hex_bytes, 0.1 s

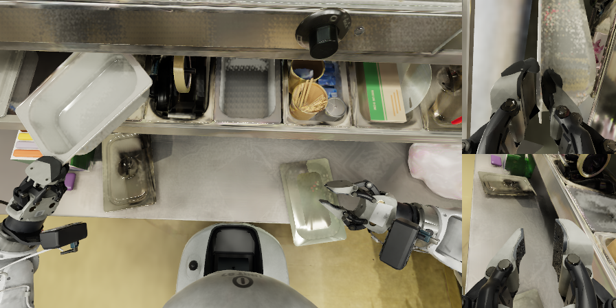R 188 451 37, -94 10 33, 27 -40 88, 28. L -339 434 95, 51 -26 82, 17 97 19, 3. Camera 762, 0 97 26, 100 0 0

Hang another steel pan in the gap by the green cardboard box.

800800800800800800C577CE7E38437DF7C1819FFF
